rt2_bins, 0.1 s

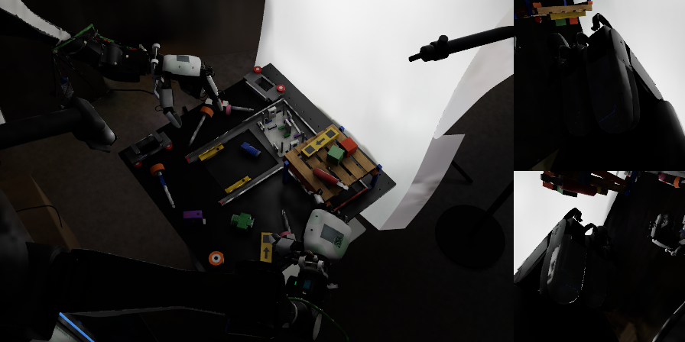R 400 -227 125, 3 95 -30, -95 -7 -31, 95, tips 31 131 71, 33 9 80, 23 74 6, 39 72 -7, 54 70 -20. L 414 128 123, -27 -91 -31, 94 -32 14, 83, tips 31 -127 77, 33 -19 81, 19 -74 13, 34 -73 -1, 48 -73 -14. Camera 27 -540 1142, 33 39 -86, 76 -65 0

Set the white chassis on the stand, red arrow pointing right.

0 128 128 128 128 128 128 0 128 128 128 128 128 128 128 128 128 128 128 128 128 128 128 144 119 123 151 125 126 40 128 128 128 128 128 128 128 128 128 128 128 128 128 128 128
